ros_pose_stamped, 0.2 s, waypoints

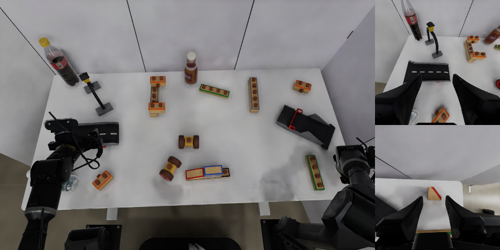R 193 -551 39, 0 -49 -87, -100 -3 2, 51. L 299 330 181, 73 6 -69, 8 -100 0, 68. Camera 2 13 852, 43 -1 -90, -2 -100 0
right_pose: {position: {x: 0.1931, y: -0.5514, z: 0.0393}, orientation: {x: 0.696, y: -0.673, z: 0.175, w: 0.181}}
right_gripper: {position: 0.0511}
left_pose: {position: {x: 0.2995, y: 0.3302, z: 0.1815}, orientation: {x: -0.917, y: -0.034, z: -0.396, w: 0.017}}
left_gripper: {position: 0.0675}

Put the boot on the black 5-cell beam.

right_pose: {position: {x: 0.1925, y: -0.5546, z: 0.0304}, orientation: {x: 0.694, y: -0.675, z: 0.174, w: 0.180}}
right_gripper: {position: 0.0521}
left_pose: {position: {x: 0.2993, y: 0.3302, z: 0.1814}, orientation: {x: -0.918, y: -0.034, z: -0.396, w: 0.017}}
left_gripper: {position: 0.0682}
